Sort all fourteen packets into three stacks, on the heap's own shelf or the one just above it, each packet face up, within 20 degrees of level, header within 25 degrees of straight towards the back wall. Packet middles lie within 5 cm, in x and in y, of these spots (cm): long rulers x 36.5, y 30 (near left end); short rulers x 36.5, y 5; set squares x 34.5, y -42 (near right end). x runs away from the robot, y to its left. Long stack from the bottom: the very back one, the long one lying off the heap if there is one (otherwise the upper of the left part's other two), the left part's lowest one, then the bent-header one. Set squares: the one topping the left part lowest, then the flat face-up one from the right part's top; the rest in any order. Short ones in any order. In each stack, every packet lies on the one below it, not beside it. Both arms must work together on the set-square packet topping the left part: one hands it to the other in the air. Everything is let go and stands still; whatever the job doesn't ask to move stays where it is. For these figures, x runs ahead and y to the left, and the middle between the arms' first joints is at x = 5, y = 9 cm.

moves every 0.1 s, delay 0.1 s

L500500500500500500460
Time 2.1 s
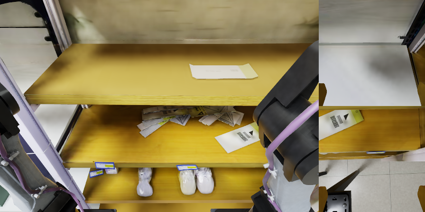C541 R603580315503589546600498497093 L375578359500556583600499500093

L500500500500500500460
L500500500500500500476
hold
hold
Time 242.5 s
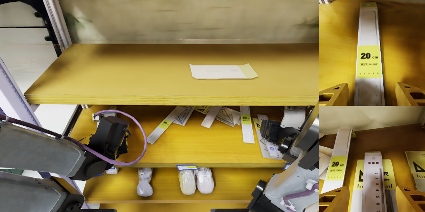C541 R596617359516544589598502482045 L457624354485554583598500518046

L497478502504498503500
L497485502503498502500
L506488500505505503508
L517486498509512503508
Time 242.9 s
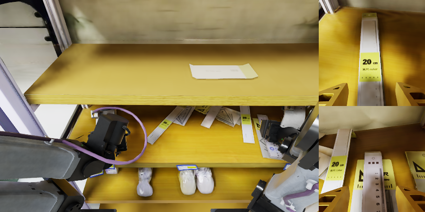C541 R596617359516544589598502482045 L457620353484551584598501518048

L529484500510518501505
L536484503510520500500
L543483506510522498500
L548486506509525497500
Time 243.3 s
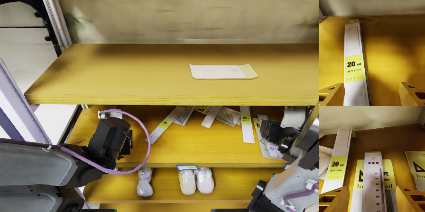C541 R596617359516544589598502482045 L464617353497546589600504502054

L551486506509526496500
L553484506509527495500
L554484504509528494500
L554483503508529493500
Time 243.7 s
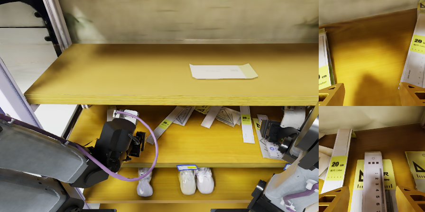C541 R596617359516544589598502482045 L476619354516544588598506479054

L549493502503528494500
L544499503500526496500
L534495505500520495500
L528492512500515495500
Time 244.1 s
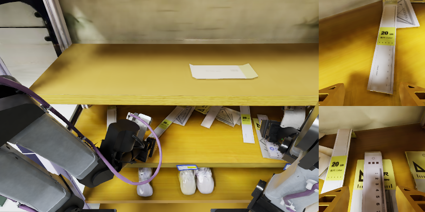C541 R596617359516544589598502482045 L487624353535549580590506457054

L523490516500512495500
L521492517499510497500
L518494516499509498500
L514496513498508498500
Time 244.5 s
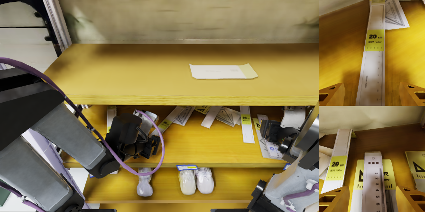C541 R596617359516544589598502482045 L492624356543551575586504449054

L510500511497506499500
L508500509497505499500
L508500509497505499500
L507499510497505499500
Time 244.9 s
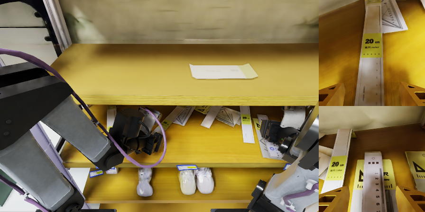C541 R596617359516544589598502482045 L494625359545553572584503446054

L507500511497505500500
L506498509498504499500
L506498506499504499500
L504497504499503499500
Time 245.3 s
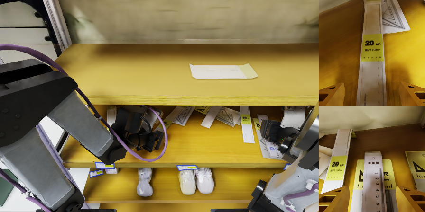C541 R596617359516544589598502482045 L494626361546556569583502444054

L504496505500503498500
L504495505500502498500
L505494506500502497500
L504495505
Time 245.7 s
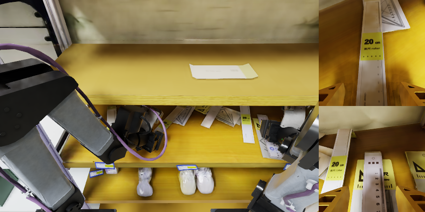C541 R596617359516544589598502482045 L495626361546556568582502443054

L503497502
hold
hold
hold
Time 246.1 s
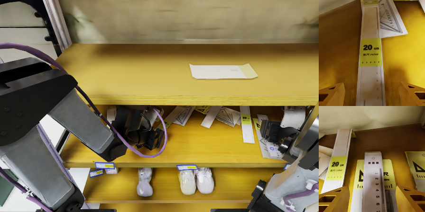C541 R596617359516544589598502482045 L495625362548555568581500442054

hold
hold
L503500505500500501500
L506501510499500502500
L507503513498500503500
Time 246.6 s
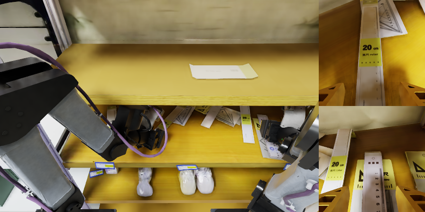C541 R596617359516544589598502482045 L496625363548556567581500442054

L507507512496501503500
L503512506497500503500
L499515502497500502500
L498513499
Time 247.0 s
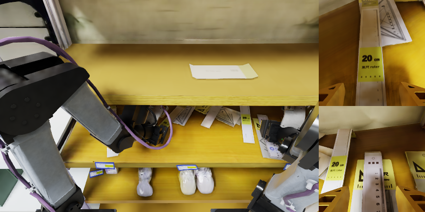C541 R596617359516544589598502482045 L499626367548558566581500441054

L499506500
L500502501
L500502501
hold
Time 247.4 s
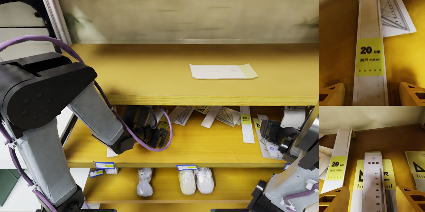C541 R596617359516544589598502482045 L498630366547561564581500441054

L498502500
L498502499
L498502499
L497502499
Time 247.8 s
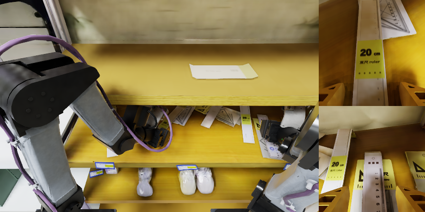C541 R596617359516544589598502482045 L499630366547560565581500441054

L497502499
L497502498501500500474
L497502498500500501474
L498502498500500501486
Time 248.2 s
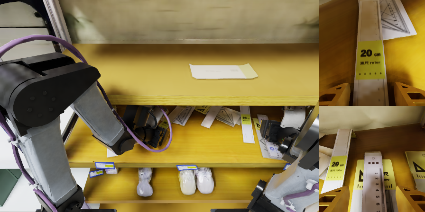C541 R596617359516544589598502482045 L499630367548559565581500441038

L498502498500500501494
L498502498500500501494
L498502499500499501494
L498502499499499501504
